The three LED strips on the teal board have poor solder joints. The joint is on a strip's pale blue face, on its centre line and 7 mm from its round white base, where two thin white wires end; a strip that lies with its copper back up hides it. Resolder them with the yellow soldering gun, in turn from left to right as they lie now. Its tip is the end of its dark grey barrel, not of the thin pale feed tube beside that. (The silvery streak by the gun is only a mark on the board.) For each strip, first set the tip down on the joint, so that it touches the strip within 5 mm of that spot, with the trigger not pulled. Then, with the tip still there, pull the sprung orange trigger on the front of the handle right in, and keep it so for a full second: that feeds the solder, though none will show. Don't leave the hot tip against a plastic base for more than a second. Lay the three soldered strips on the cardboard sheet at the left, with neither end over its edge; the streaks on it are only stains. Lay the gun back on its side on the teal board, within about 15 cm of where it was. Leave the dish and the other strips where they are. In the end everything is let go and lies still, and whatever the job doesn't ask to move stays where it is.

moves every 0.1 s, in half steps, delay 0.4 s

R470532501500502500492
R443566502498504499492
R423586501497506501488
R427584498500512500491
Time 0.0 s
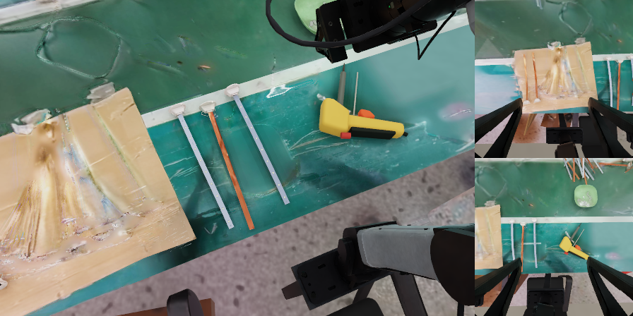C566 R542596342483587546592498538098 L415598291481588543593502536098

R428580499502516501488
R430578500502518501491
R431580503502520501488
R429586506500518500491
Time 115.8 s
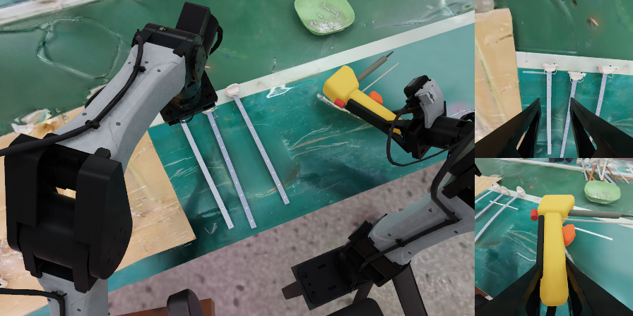C566 R579659342442560556568498573031 L479654345492596525589496545044

R479514501506504519490 L500538478491506509500
R480520499504504518490 L500538478491506509500
R479514496501504516490 L500538478491506509500
R481508493499504515490 L500538478489506508500
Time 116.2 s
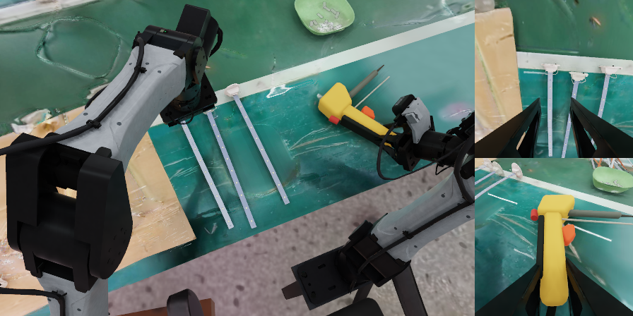C566 R580669342442560555567495574031 L479655345491596525589496545044

R484504492495504513490 L500538478489506508500
R484504492495504513490 L500532482492506507500
R483502494496504512490 L498528483492506507500
R483502494496504512490 L498526483492506507500
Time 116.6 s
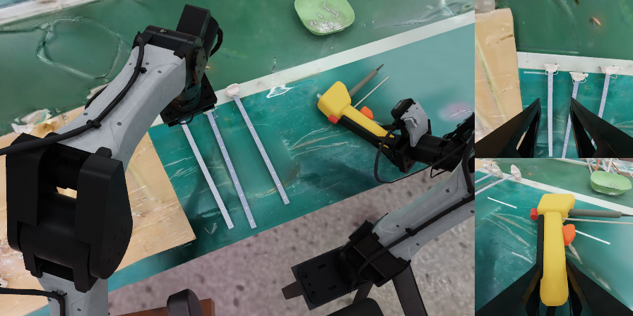C566 R580671343441556558567494574031 L479656344491596525589497545044

R484502492495504513490 L499524484493506505500
R484502492495504513490 L499524484493506505500
R484502492496504512490 L499524484493506505500
R483502494495504513490 L499526484493504505500
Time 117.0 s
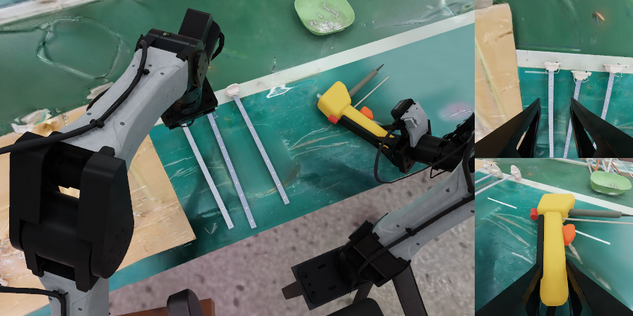C566 R580671343441556558567494574031 L479656344490597524590498544044

R484502492495504513490 L499526484493504505500
R484502492495504513490 L499526484493504505500
R484502492495504513490 L499526484493504505500
R483502494495504513490 L499526484493504505500
R483502494495504513490 L499520488495504504500
R484502492496502512490 L499512493
R484502492496502512490 L499506497
R485502494496502512490
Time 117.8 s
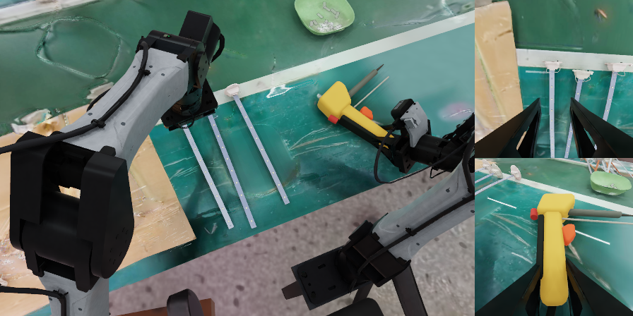C566 R580671343441556558567495574031 L478658343490597522590500544044

R485500494497502510490
R485500494497502510490
R485500494497502510540 L496520507
R485500494497502510540 L493540514
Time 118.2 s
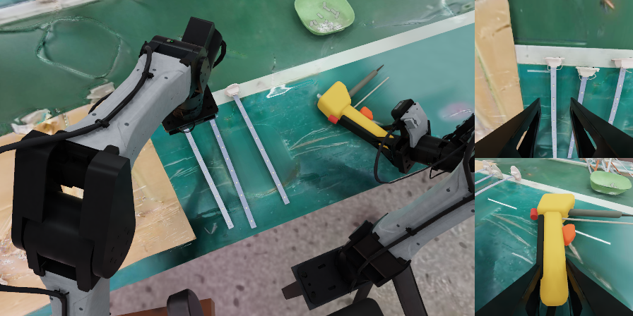C566 R579671343441556558568495574031 L478659342489597522590501543044

R485500494497502510532 L488554514
R485500494497502510500 L486558509
R485500494497502510500 L486550509
R487500495497502510500 L484544510
R499478488496502507500 L483528507
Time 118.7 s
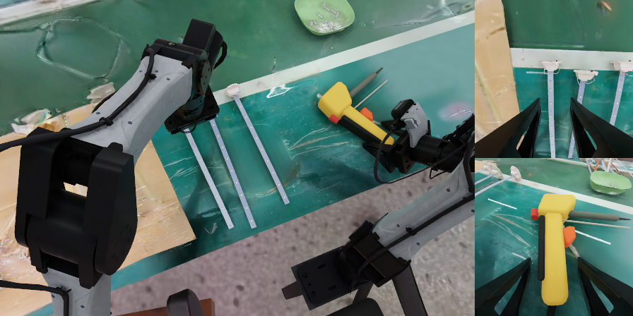C566 R579671343441556558568495574070 L479664344489597523591500542044

R512458481 L485516503
R528438481 L487504503
R549422492512500486500 L489500503
R548410498514500482500 L489500503
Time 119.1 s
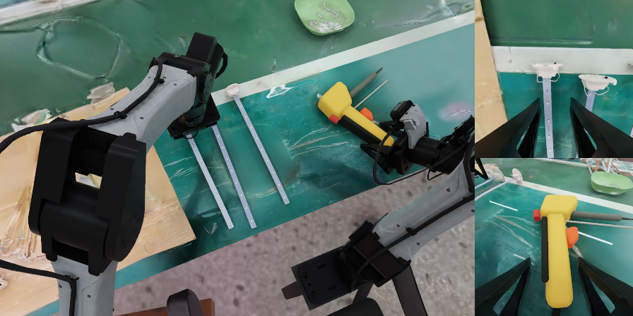C566 R577671341438554557568500573070 L479672345489597522591501541044

R544406498510500485500 L489502503
R534428500509500487500 L489500503
R531428500507500486500 L490502502
R525422499503502490500 L493502501
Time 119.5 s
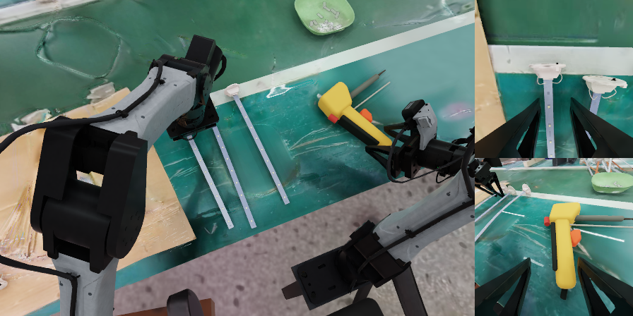C566 R579661337435552556569508572070 L478672345489597522591502541044

R527414500504502488500 L495502502
R526434502505502487500 L493500501
R522446500502502488500 L493500501
R517450498501502489500 L493500501
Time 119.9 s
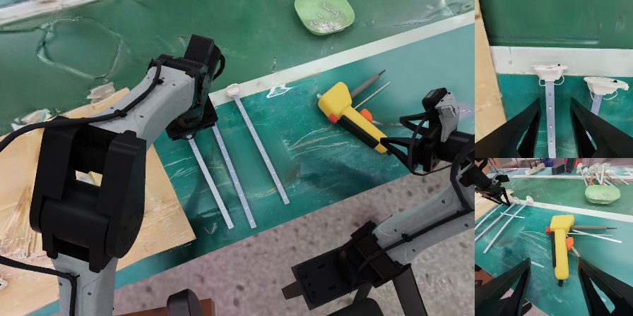C566 R581650336435551556569510571070 L478672346489597522591501541044

R517448498501502489500 L493500501
R517452498501502489500 L493500501
R517460498501502489500 L493500501
R515464497501502489500 L496500500
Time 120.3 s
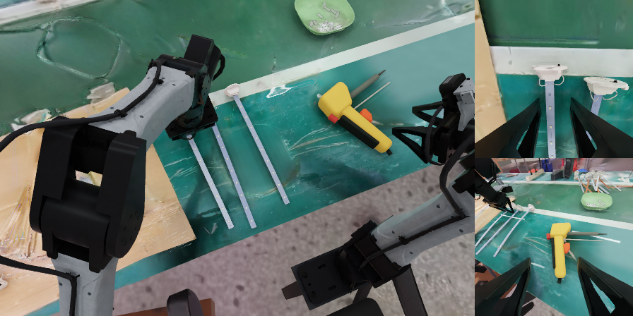C566 R583642336435551557570510570070 L478672346489597522591501541044

R515466497501502489500
R515464497501502489500
R513464496501502489500
R513468497499502488500
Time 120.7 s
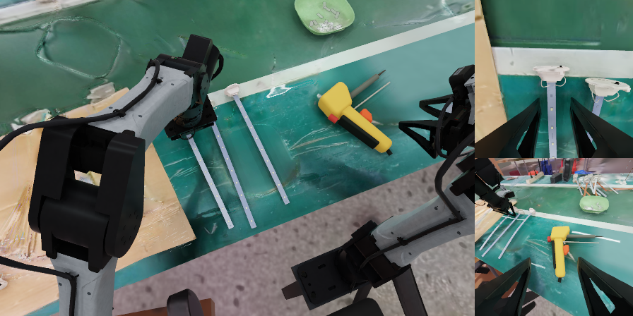C566 R583637336436551557571511570070 L477672346488597522591501542044

R513474497502500488500
R511478497501500489500
R509482496501500489500
R511482497501500489500
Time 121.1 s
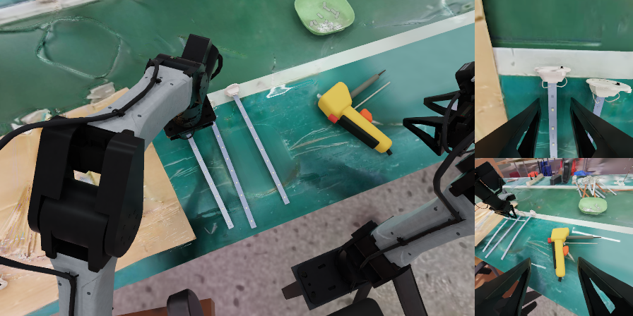C566 R584635336436551558571511569070 L477672346488597522591501542044

R511482497501500489500
R511484497501500489500
R511484497501500489500
R511484497501500489500
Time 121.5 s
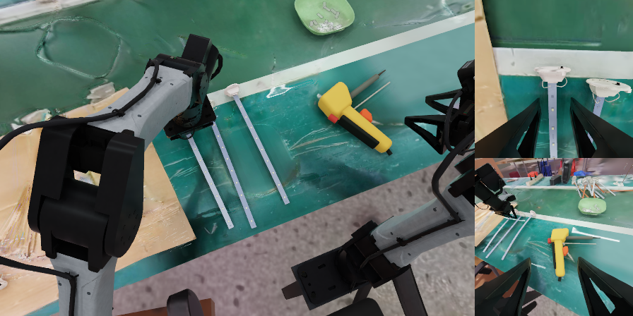C566 R584634336436551558571512569070 L477672346488597522591502542044

R511484497501500489500
R511484497501500489500
R511484497501500489500
R506486497500500491500
R504490497501500494500
R501496498
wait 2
L500500500500502500460
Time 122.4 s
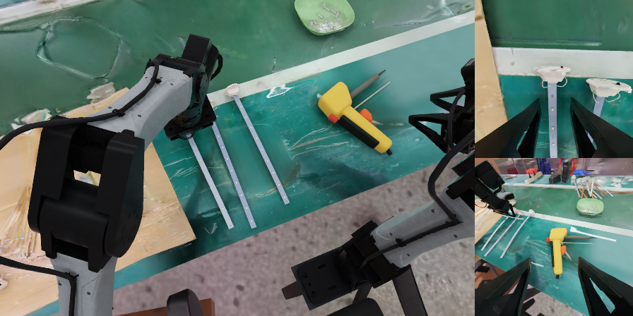C566 R585632335438553558572508569070 L477672346489597522591501542044

L500500500500502500460
L499500502500502500480
L499500502500502500492
L499500502500502500492
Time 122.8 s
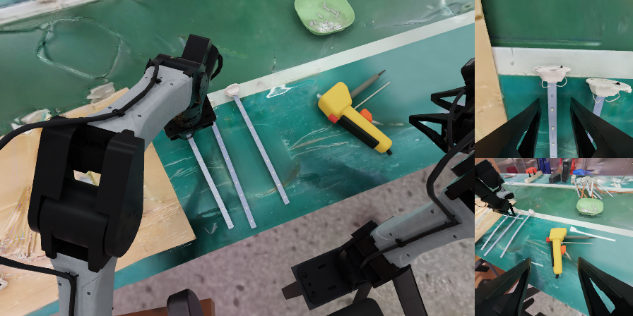C566 R585632335438553558572508569070 L477672346489597522591501542021

L499500502500502500492
hold
hold
L499468502
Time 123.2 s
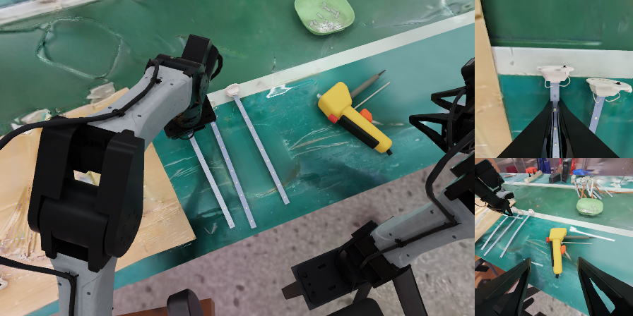C566 R585632335438553558572508569070 L477672346489597522591501542009

L499436502
L491412504
L486394518511500497492
L455400517515498497492
L426408512518498496492
L395428498517498498492
L378454480510500498492
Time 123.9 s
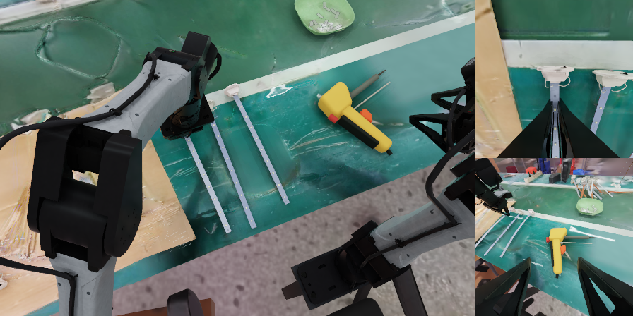C566 R585632335438553558572508569070 L475668342487598514591506540009

L376470474507502499492
L378474475506504501492
L381470477507506499492
L381468477509506500492
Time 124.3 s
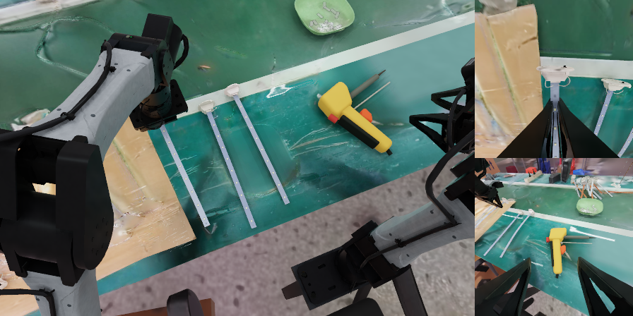C566 R585632335438553558572508569070 L458660341488598518590503544009

L380468479509506500492
L381468477509506500492
L398484483508508502492
L419496487510508503492
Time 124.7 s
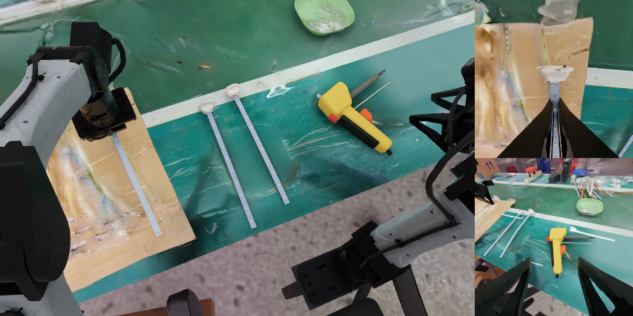C566 R585632335438553558572508569070 L436661336488598517588503547009

L457524496508510502492
L487546500506508501492
L504548502503508499492
L507546499
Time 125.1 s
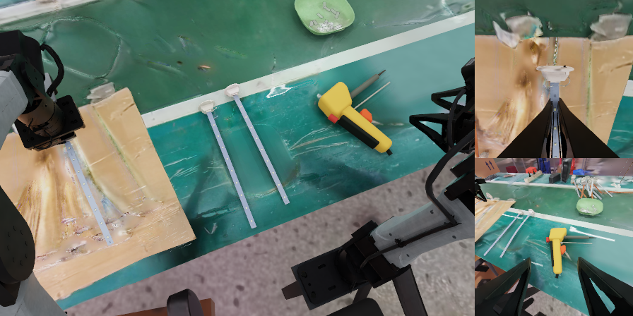C566 R585632335438553558572508569070 L416661332488598518588502548009

L506528501
L504514500
L503502504503500499536
L503502504503500499536
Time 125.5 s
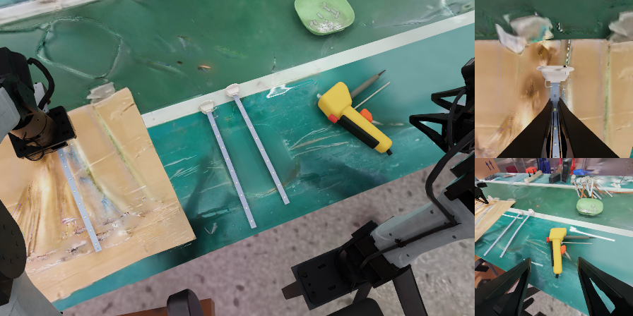C566 R585632335438553558572508569070 L414668331488597521589501545009

L503500504503500499522
L503498504
L502498505
L502498505
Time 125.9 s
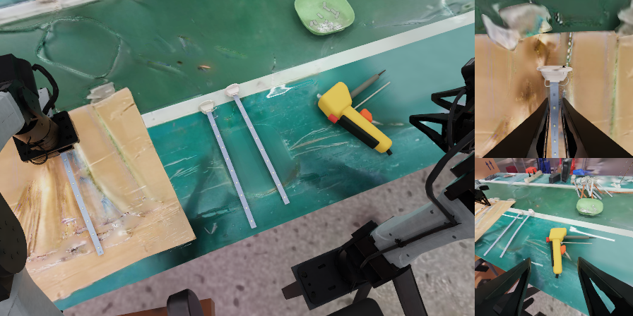C566 R585632335438553558572508569070 L414670331488597520590501545043

L502498505
L502498505
L504458502
L504420500
L509388505
L508356529517500506500
L542370540523500507500
L577402542523500507500
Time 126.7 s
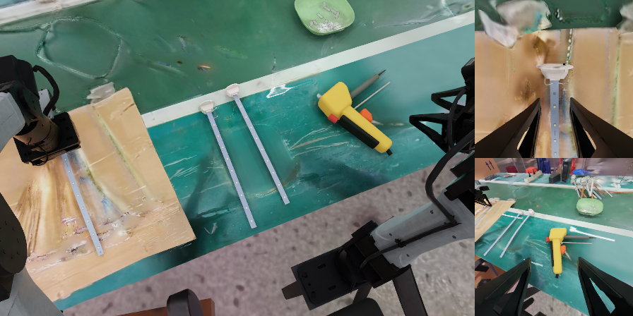C566 R585632335438553558572508569070 L416671327491599514590502544043

L615438539519500507500
L627458534517498506500
L626468527516494508500
L623472523516490508500
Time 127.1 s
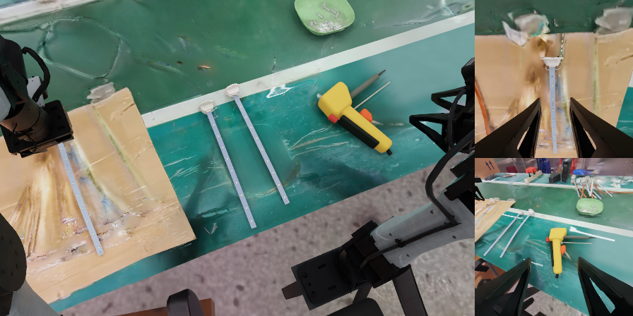C566 R585632335438553558572508569070 L421656330490598519591501542043

L622474520516488508500
L621474522516488508500
L620476526516488508500
L620476533519488507500
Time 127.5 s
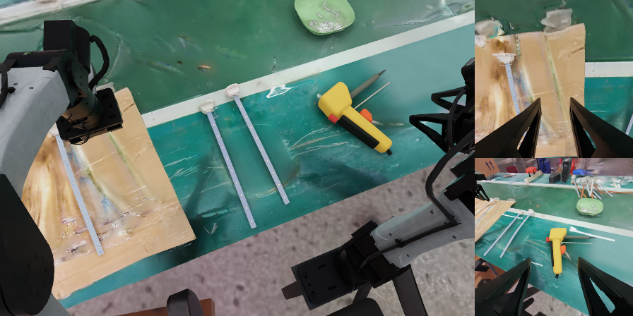C566 R585632335438553558572508569070 L444654335490597524593500537043

L621478540519488507500
L624480539517488506500
L618484536517488506500
L612490535517490506500
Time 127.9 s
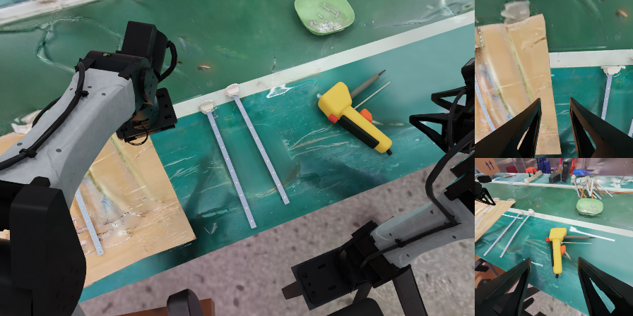C566 R585632335438553558572508569070 L467653337488595528594501535043

L576508528515488506500
L543526522513488505500
L515526519512488504500
L500522513509490505500
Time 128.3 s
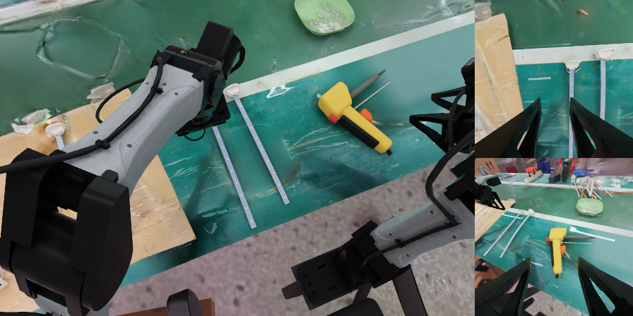C566 R585632335438553558572508569070 L489654341487594533594502534043

L495516504503492506500
L496512500502494505500
L496506500502494505500
L497502501503494506500
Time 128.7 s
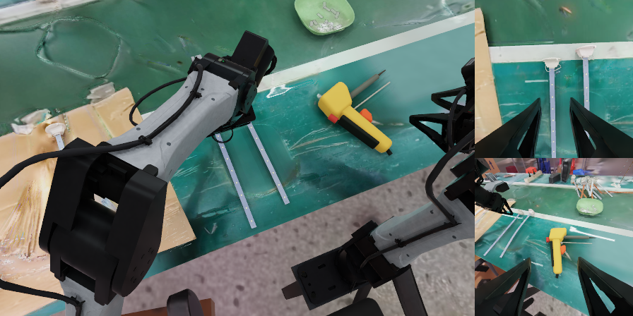C566 R585632335438553558572508569070 L495659344486592537593500536043

L497502501504496505500
L495502502504496505500
L495502502502496505500
L497498501503496504500
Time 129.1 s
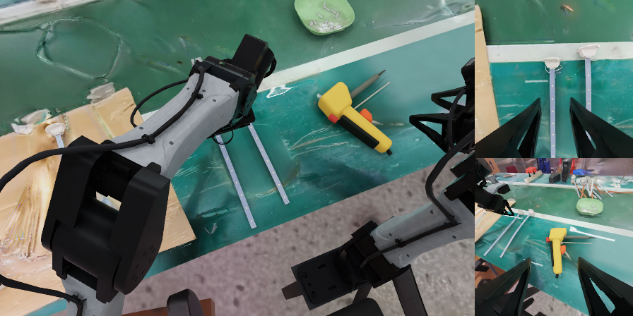C566 R585632335438553558572508569070 L495660343486592536593500536043

L499496502504496505500
L499496502504496505500
L499496502503496504500
L498496504503496504500
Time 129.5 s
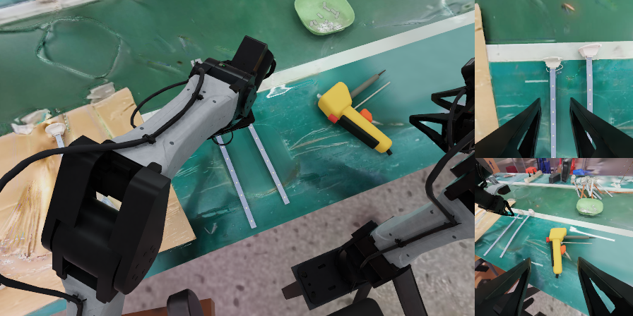C566 R585632335438553558572508569070 L494660343485592536593501537043

L498496504504496505500
L495516509504498505500
L492534516
L490536511
L483540507498500508500
L484534510499500506500
L485530512
L486528509
L489524508
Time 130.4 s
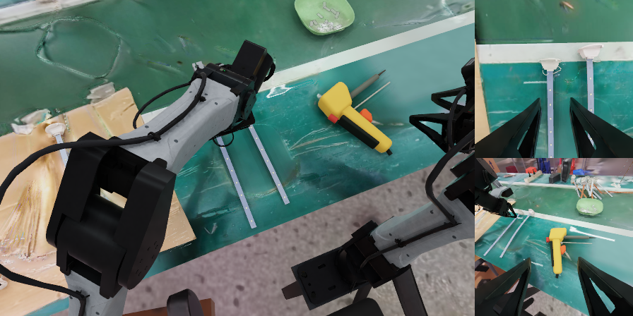C566 R585632335438553558572508569070 L495665345486592537593500536043

L490522506
L491520509
L491522509
L492522507
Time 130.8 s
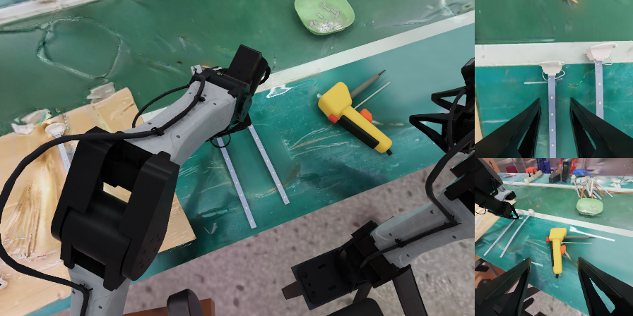C566 R585632335438553558572508569070 L493669347485592537593500536043

L493516505
L494510503
L495506502
L495506502
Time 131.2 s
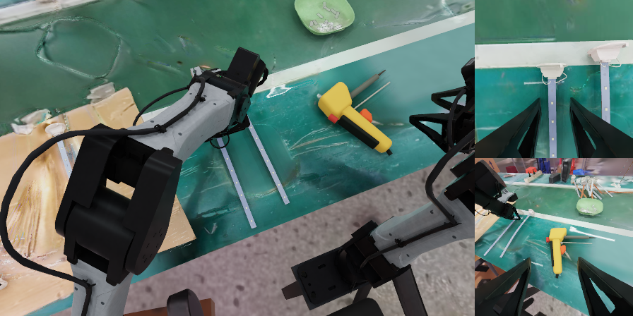C566 R585632335438553558572508569070 L493672348485592537593501536043

L495506502
L495506502
L495508502
L495506502
L495506502
L495504502
L495504502
L495504502
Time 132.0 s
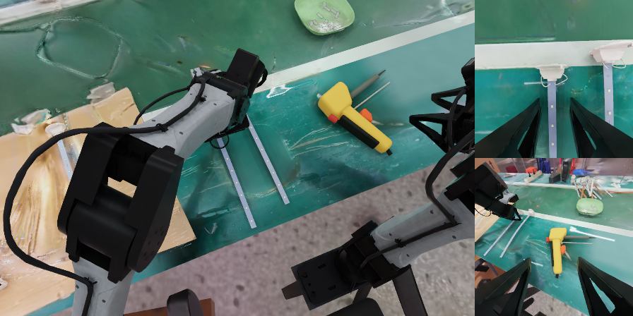C566 R585632335438553558572508569070 L493672348485592537593501536043

L495504502
L495504502
L495500502
L495500502
L496498500
L496498500
hold
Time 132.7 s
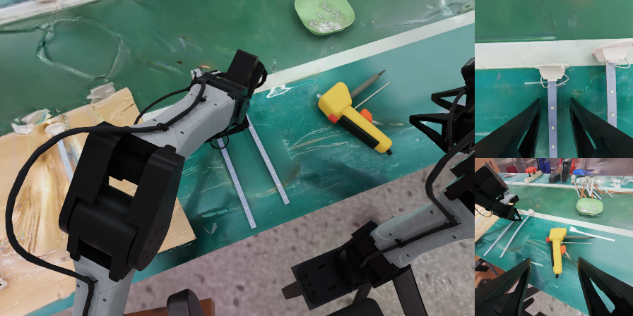C566 R585632335438553558572508569070 L492673348485592537593501536043

L497498501
L497498501
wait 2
L497498501502500501460
L499498502502500501460
L498498499502500501481
L499496502500500500492
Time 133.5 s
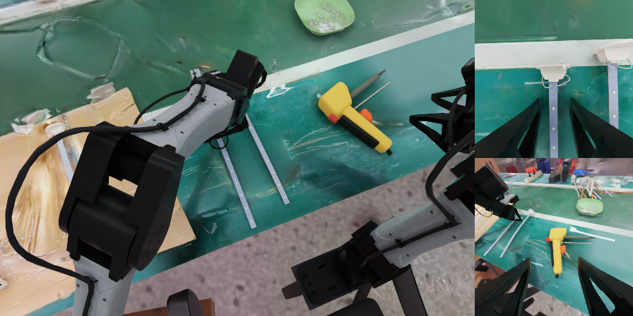C566 R585632335438553558572508569070 L492673348484592537593501536043

L498496499499500502492
L500496500500500500492
L500496500
L500496500
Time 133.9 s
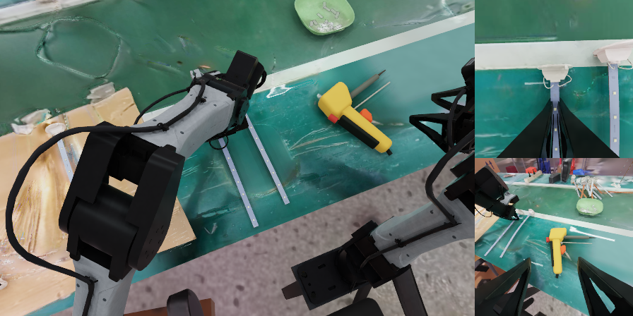C566 R585632335438553558572508569070 L492673348484591537593501536009

L500464500
L500432500
L492408503
L488388514509500496492
L457388518515498492492
L428394517518496491492
L397420503515496492492
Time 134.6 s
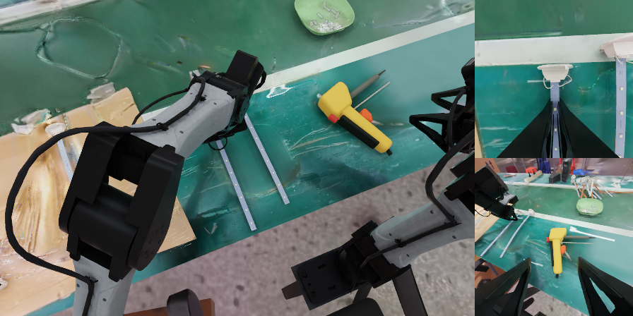C566 R585632335438553558572508569070 L490672345481593531593507536009

L382450489509498496492
L380468479
L383470478503504495492
L386466481505504494492
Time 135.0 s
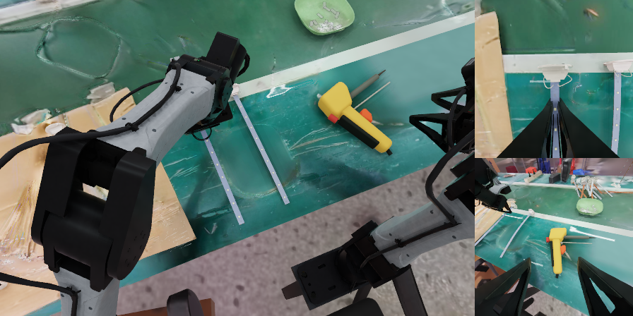C566 R585632335438553558572508569070 L478661347480592535591504541009

L387464484507504495492
L388464485507506495492
L388466485507506495492
L407480488507508495492
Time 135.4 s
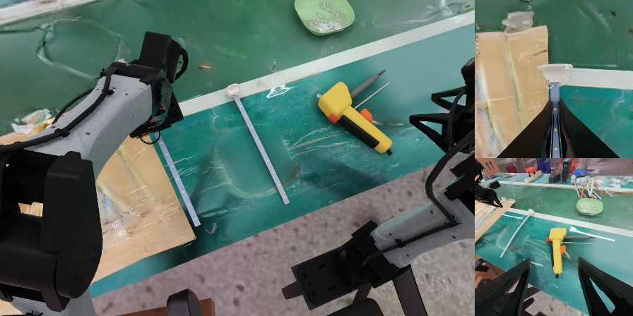C566 R585632335438553558572508569070 L454662343478592533589505545009

L425492493507508495492
L465518498507510495492
L495540502507512495492
L513546500503510495492
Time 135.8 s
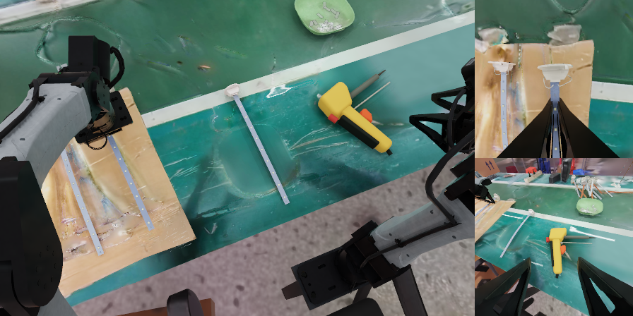C566 R585632335438553558572508569070 L431662339477592532587505549009

L517546498498508495492
L515528501498506495492
L514510503501504494492
L513498505503504495536
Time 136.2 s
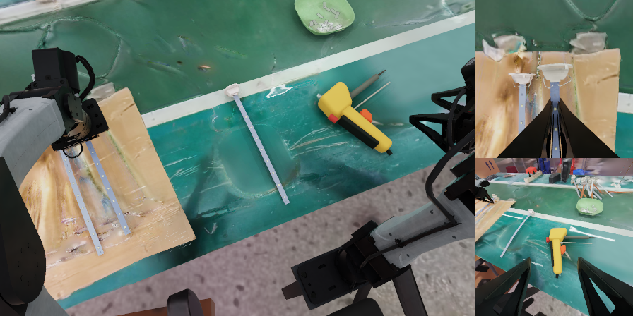C566 R585632335438553558572508569070 L425667339477591536588503547009

L513496505503504495536
L513496505503504495523
L513496505503504495500
L513496505503504495500
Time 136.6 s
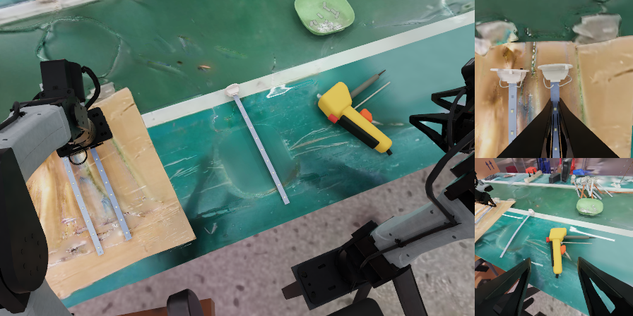C566 R585632335438553558572508569070 L425671338478591534588504546020

L513494505503504495500
L513494505503504495500
L512494504503504495500
L513456500
L514416494
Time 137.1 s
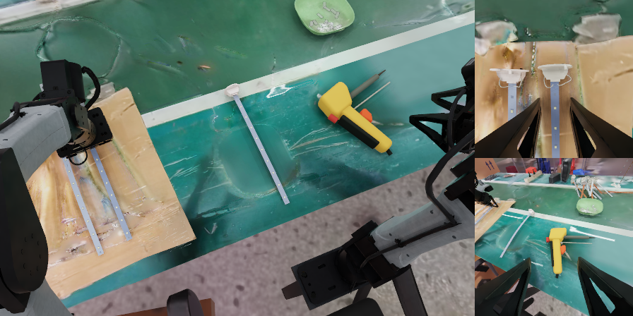C566 R585632335438553558572508569070 L426672338478591535589504546043

L522382500506502497500
L527352525518502500500
L560368545526502502500
L597402548526504502500
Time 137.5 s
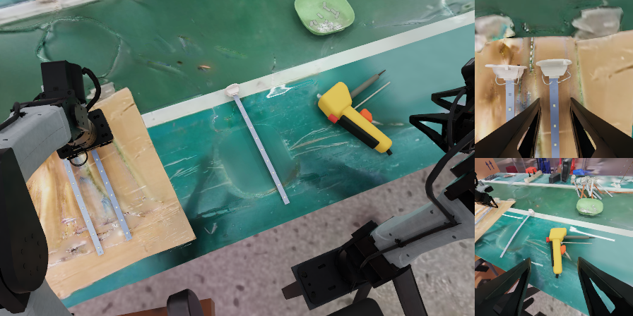C566 R585632335438553558572508569070 L427672334480594528589505546043

L626438543520502501500
L633452539519498503500
L630454545521494504500
L628462544519492503500
